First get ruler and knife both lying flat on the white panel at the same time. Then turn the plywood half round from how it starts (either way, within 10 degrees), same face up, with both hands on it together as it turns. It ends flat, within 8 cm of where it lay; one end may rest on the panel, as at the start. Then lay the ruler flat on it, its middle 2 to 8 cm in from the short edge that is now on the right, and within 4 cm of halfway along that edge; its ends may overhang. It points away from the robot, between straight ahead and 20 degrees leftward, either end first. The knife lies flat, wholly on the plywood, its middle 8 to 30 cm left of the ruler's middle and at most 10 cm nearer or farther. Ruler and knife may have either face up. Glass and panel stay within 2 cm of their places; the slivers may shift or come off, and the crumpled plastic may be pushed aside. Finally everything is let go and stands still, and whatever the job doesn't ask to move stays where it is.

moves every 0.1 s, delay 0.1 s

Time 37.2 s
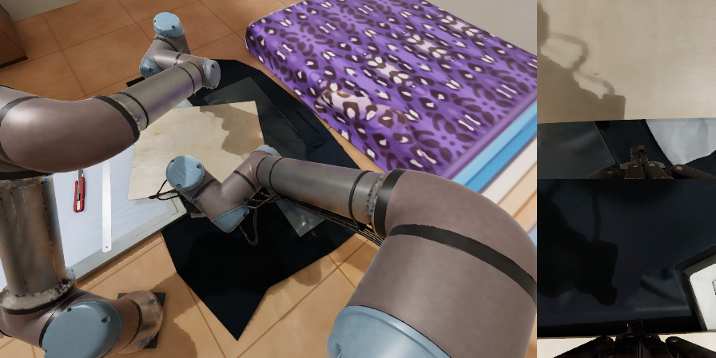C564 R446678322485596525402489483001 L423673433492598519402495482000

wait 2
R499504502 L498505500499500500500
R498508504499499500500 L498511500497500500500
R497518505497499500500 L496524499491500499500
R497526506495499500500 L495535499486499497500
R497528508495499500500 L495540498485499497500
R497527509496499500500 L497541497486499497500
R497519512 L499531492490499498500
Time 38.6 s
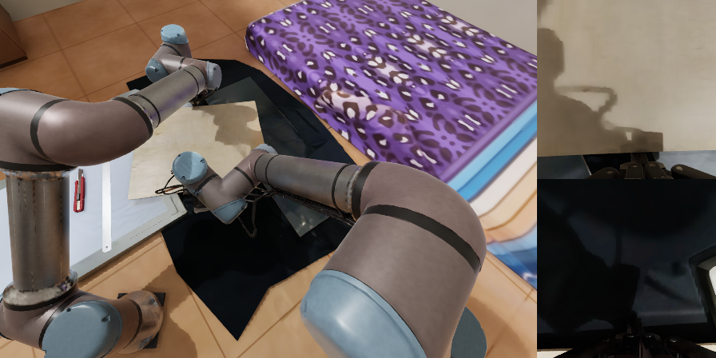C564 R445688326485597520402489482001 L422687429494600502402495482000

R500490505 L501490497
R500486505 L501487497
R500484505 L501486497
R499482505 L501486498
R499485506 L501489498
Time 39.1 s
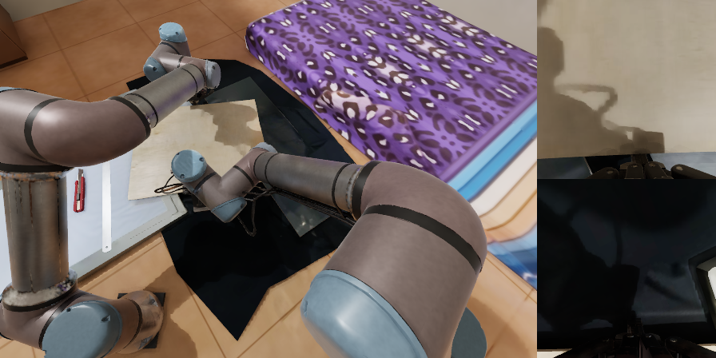C564 R445687326486597519402489482001 L422685429494600503402495482000

R499488506 L501493498
R499491506 L501496498
R499492505 L501497498
R500493505 L501498498
R500493505 L501498498
R500493505 L501498498
R500493505 L501498498
R500494505 L501498498
R500494505 L501499498
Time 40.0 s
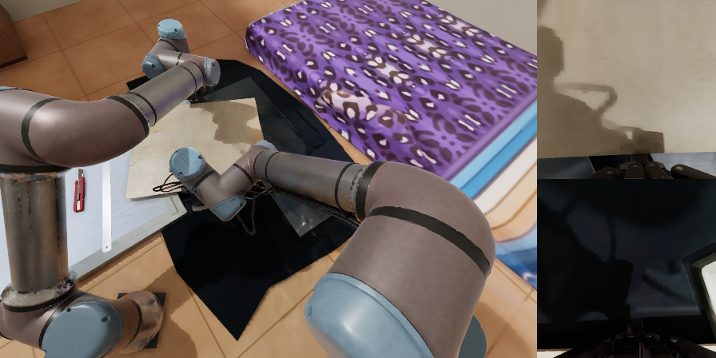C564 R445685326486597519402489482001 L422683429494600503402495482000

R500494505 L501499498
R500495505 L501499498
R500495505 L501499498
R500495505 L501499498
R500495505 L501499498
R500495505 L501499498
R500495505 L501499498
R500493505 L501498498
R500492506 L500497497
R502490506501499500500 L498494497500499500500
R504487507501498500500 L496491496500497500500
R509485508501495501500 L492489495500495500500
R512483509501493501500 L488487493500492500500
R519483511502490501500 L482487490500489500500
R525484512502487501500 L477487487499486500500
R532485514502483501500 L471488482499482499500
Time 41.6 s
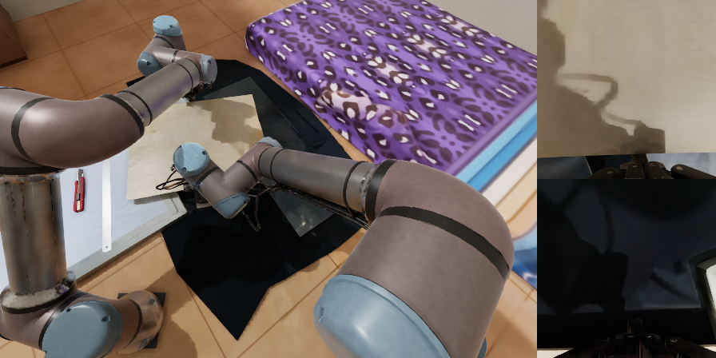C564 R448682327485597518404489476001 L419679428494600504403495476000

R537487516503479502500 L467490478498479499500
R543489519503475502500 L462493469497475498500
R547492521503472502500 L460495463496471498500
R551494524503469502500 L459497452495468496500
R554495526503467502500 L459497444494466495500
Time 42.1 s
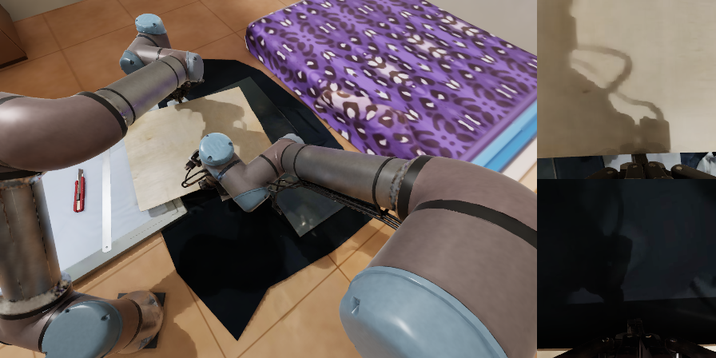C564 R460681330481597515412489454001 L408677422494600501411495454000

R554495528503465502500 L462498435494464494500
R554495530503463502500 L465498428494463493500
R551495532503462502500 L471498420494462492500
R549495532503462502500 L476499414494461491500
R545496533503461502500 L482499408496461491500
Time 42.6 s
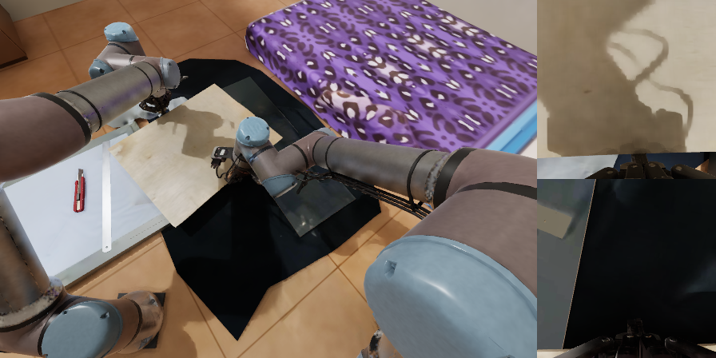C564 R477681338476597508434490425001 L395676404500600495434496425000

R541495534503461502500 L487499404497461491500
R535495535503461502500 L493499401498461493500
R531495536503461502500 L498499399499462494500
R525495537502461502500 L504499397500462496500
R520497536502461502500 L509499396501462497500
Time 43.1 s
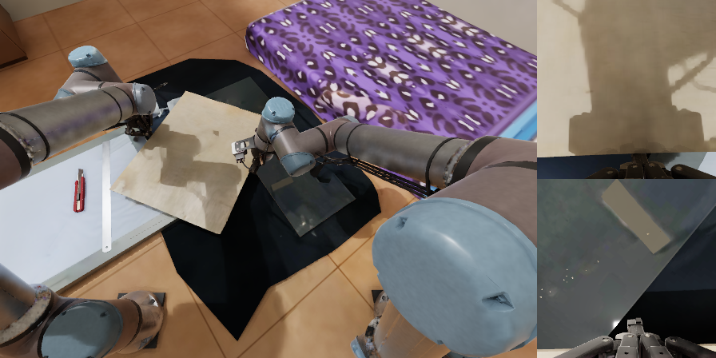C564 R490681348474597499469491405001 L389676376510599494470497405000

R514497536502461502500 L516499395502462498500
R509497536502461502500 L521499395502461498500
R503497536501461502500 L528500397502462498500
R497497535501461502500 L532500399502462498500
R491497534501461502500 L537500402502462498500
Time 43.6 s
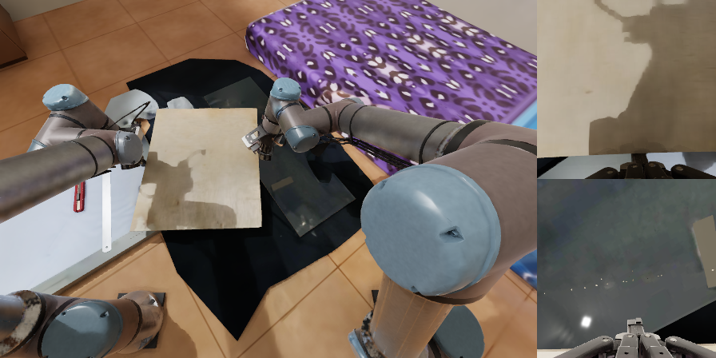C564 R495680359476597491510493401001 L391676344512599500510499400000

R486498533501461501500 L542500405503462499500
R480498532502461499500 L546500410503462499500
R475498531503461497500 L550501414502462500500
R469498529505461495500 L553501419502461500500
R463497527506461494500 L556501424502461501500
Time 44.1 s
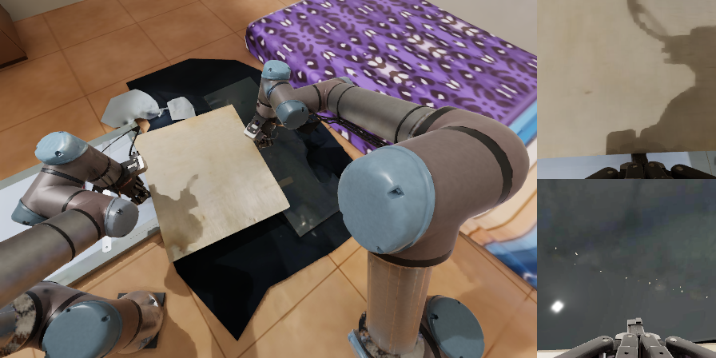C564 R492680370482597484548494412001 L403676315510599506548500412000

R457497525507460494500 L558501430501461501500
R453497523508460493500 L560501436501462501500
R448497521510460493500 L562502444501462501500
R444497520511460493500 L565501450501461501500
R439497518511461494500 L566501458501461501500
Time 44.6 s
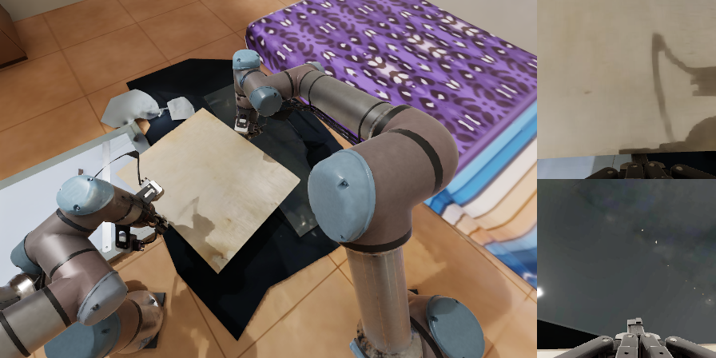C564 R481679380495599488579496438001 L420677293505599509578502438000

R436497516511461495500 L568501465501460501500
R435498513510462496500 L569500473501461500500
R435498510509463497500 L568500480501462500500
R438500506508466498500 L565501488501465500500
R440502502507468498500 L560503493502467500500
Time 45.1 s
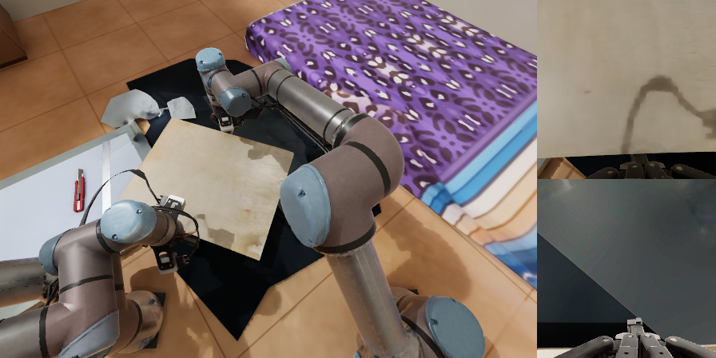C564 R463678386503600500596497473001 L439678283499600509596503473000

R446506498505471499500 L554506498502471500500
R450509495503473499500 L549508501502474500500
R457512493502477499500 L542511503502478499500
R463514492501480499500 L536512505502481499500
R470515492500484500500 L529514506502485499500
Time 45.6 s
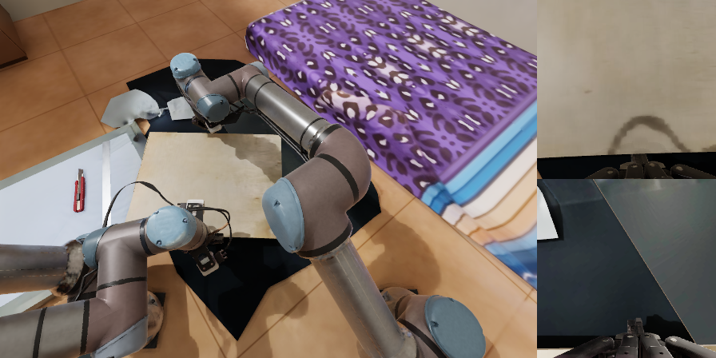C564 R448679387503600507600497502001 L455680281496600509600504503000

R476517492500487500500 L523515506501487500500
R482517493499491500500 L517515506501491500500
R486517494499493500500 L513515505501493500500
R490516494499495500500 L508513504501496500500
R493516494499497500500 L505512503501497500500
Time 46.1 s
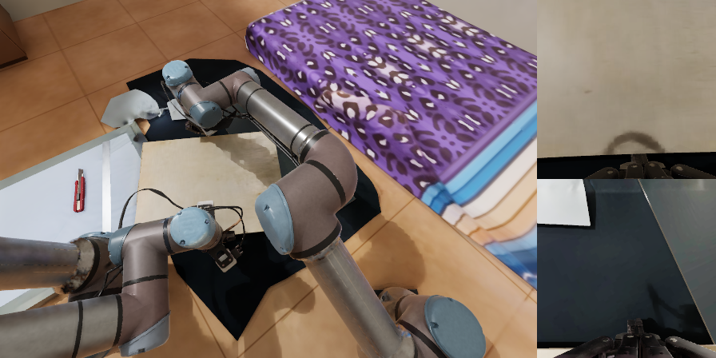C564 R441683386502600509599497515001 L461684282495599509599504515000

R495513495 L503509503
R497511495 L501508502
R498509495 L500505502
R499506495 L500503502
R499505496 L499502502
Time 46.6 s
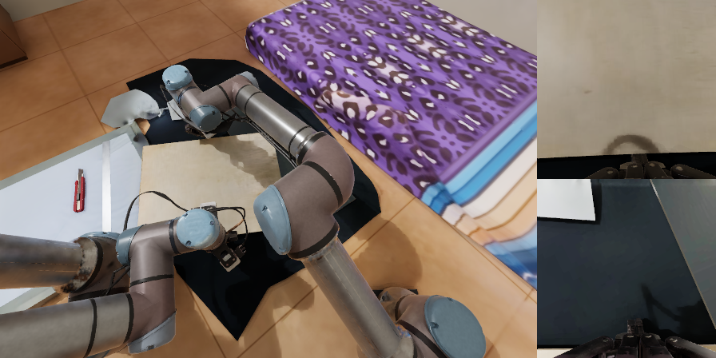C564 R440686386502600509599497516001 L462687282495599509598504517000

R499504496 L499501503
R499503496 L499500503
R499503496 L499500503
R499503496 L499499503
R499503496 L499499503
R499503496 L499499503
R499503496 L499499503
R499503496 L499499503
R499503496 L499499503
R499503496 L500499503
R498501499 L500499502
R498498503 L500499501
R499484503
R500471503 L500499500
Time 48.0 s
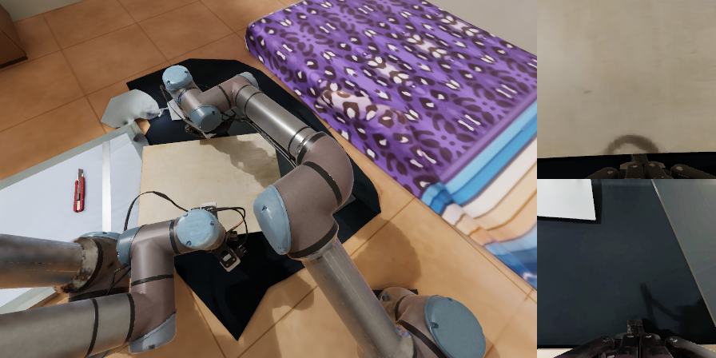C564 R440686386502600508599497517001 L462688282495599509598504517000

R503454499 L499500504
R506442496 L498500508
R513436492 L496500519
R519433489 L494500529
R530441484 L493499537
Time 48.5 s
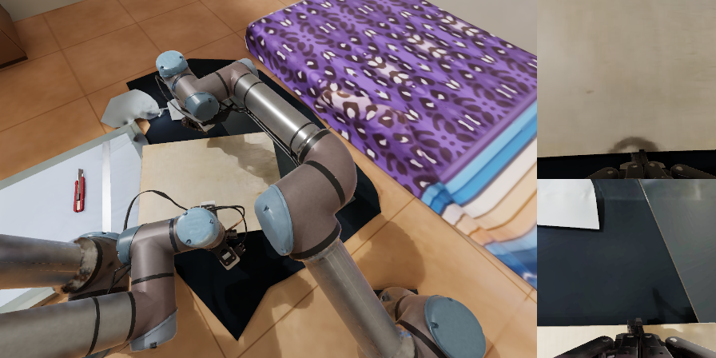C564 R441674385502600507598496517001 L462688284494599510598504517000

R540449481 L492499541
R553457477 L491499544
R563464475 L490499545
R577468470 L490499546
R588469466 L490499546
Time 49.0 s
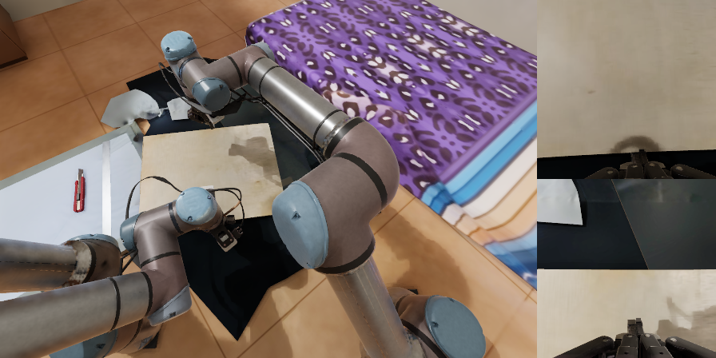C564 R454659379502600507598496517001 L459688296494599510598504517000

R591471465 L490499546
R591473465 L490499546
R580477468 L490499545
R570480472 L490499544
R553485479 L492499537
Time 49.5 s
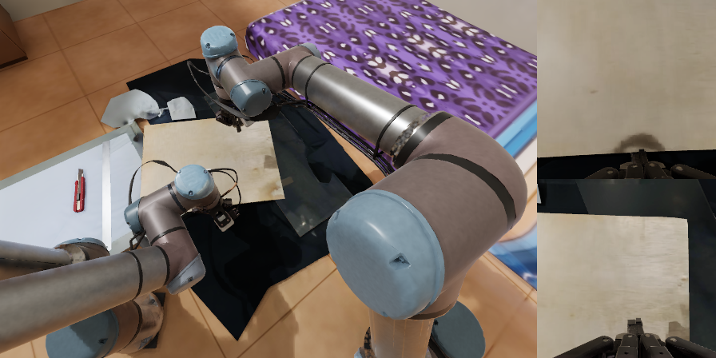C564 R480651370502600507598497517001 L456687309494599510598504517000

R539488485 L494499531
R525492490 L496499521
R515494494 L498499513
R508496497 L499499507
R504497499 L500499504
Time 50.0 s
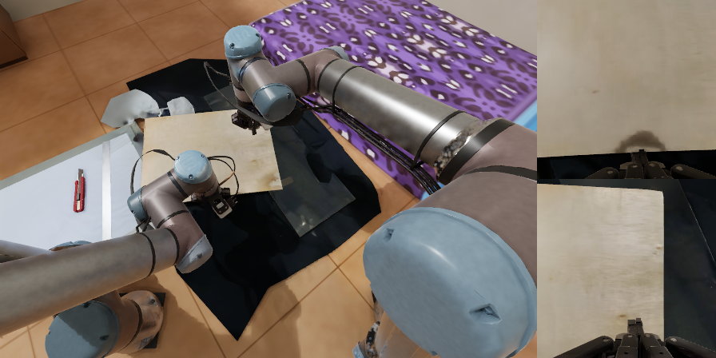C564 R491649365502600507598497517001 L454687318494599510598504517000

R502497500 L500499502
R501498500
hold
hold
hold
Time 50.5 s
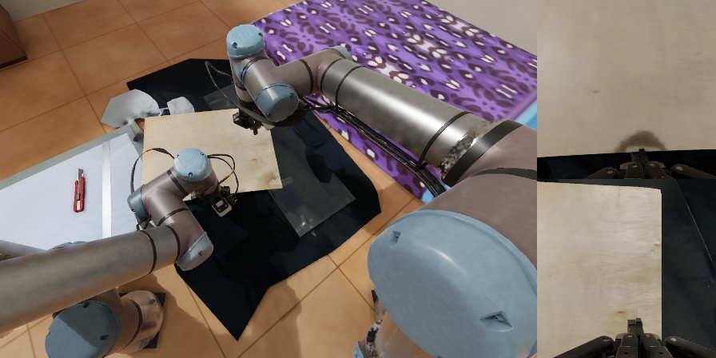C564 R492648365502600508599497517001 L454687319495599510598503517000

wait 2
R502500500 L503498496
R504499499 L505496494
R510497496 L506482493
R517495494 L507470492
R526493490 L504457494499504500500
R534491487 L502448496499508500500
R544489483499500500500 L492448497498516500500
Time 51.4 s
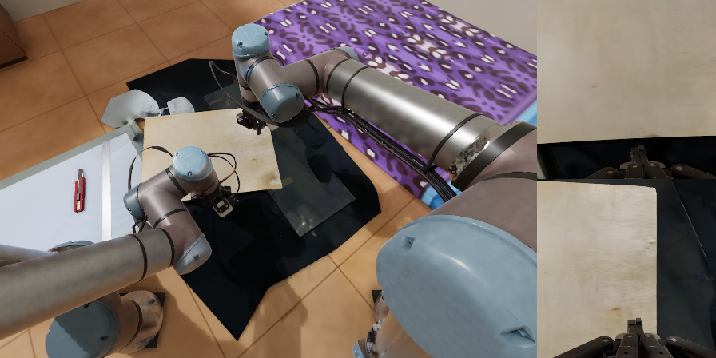C564 R496647363502600508599497517001 L456681317495599510599503517000

R551487480 L483450498497523500500
R560485477498500500500 L468458498497531500500
R566483474 L456465497496538500500
R570482472498500500514 L441475496495550500514
R573481471497500501512 L430482495493561501508
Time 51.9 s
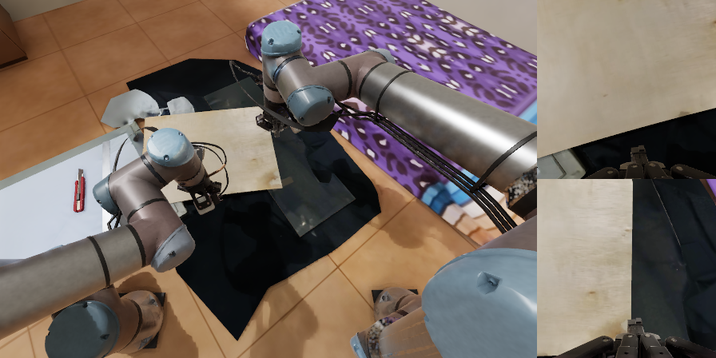C564 R511642358502600507599497517001 L450667316497600508599503490000

R574481470497500501524 L421488494493571502515
R574481470497500501524 L416491493492578504515
R574482470497500501525 L413492493492584505510
R574482470497500500522 L410493493493589507514
R574482470497500500526 L407493493493594508516
